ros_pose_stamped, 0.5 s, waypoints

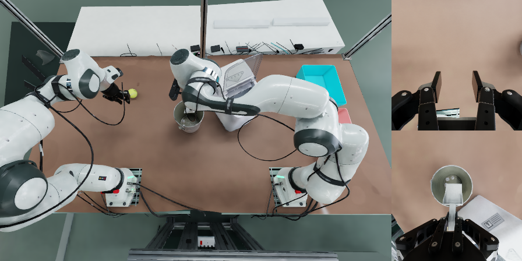R 371 38 303, 1 -17 -99, 96 -27 5, 19. L 413 457 273, 0 -12 -99, -1 -99 12, 45. Camera -31 43 1066, 32 1 -95, 0 -100 -1
right_pose: {position: {x: 0.3706, y: 0.0384, z: 0.3027}, orientation: {x: 0.795, y: 0.601, z: -0.047, w: 0.068}}
right_gripper: {position: 0.0185}
left_pose: {position: {x: 0.4132, y: 0.4572, z: 0.2726}, orientation: {x: 0.998, y: -0.005, z: -0.002, w: 0.062}}
left_gripper: {position: 0.0450}

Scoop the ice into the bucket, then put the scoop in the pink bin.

right_pose: {position: {x: 0.3643, y: -0.0098, z: 0.3724}, orientation: {x: 0.735, y: 0.658, z: -0.121, w: 0.109}}
right_gripper: {position: 0.0004}
left_pose: {position: {x: 0.4132, y: 0.4573, z: 0.2726}, orientation: {x: 0.998, y: -0.005, z: -0.002, w: 0.062}}
left_gripper: {position: 0.0443}
